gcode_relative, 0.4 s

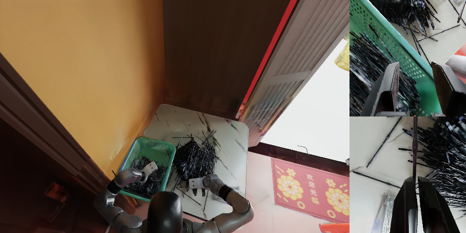R 235 -168 141, 16 21 -97, 98 10 18, 3. L 258 72 186, 20 -63 -75, -84 -51 21, 33. Camera -56 -18 1102, 64 0 -77, 2 -100 1

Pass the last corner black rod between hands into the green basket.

T1 G91 G1 X8.7 Y19.4 Z6.3 A1.3 B-2.9 C3.1 S0.0
T2 G91 G1 X-4.6 Y-13.5 Z-0.6 A-1.6 B1.6 C-2.1 S33.7
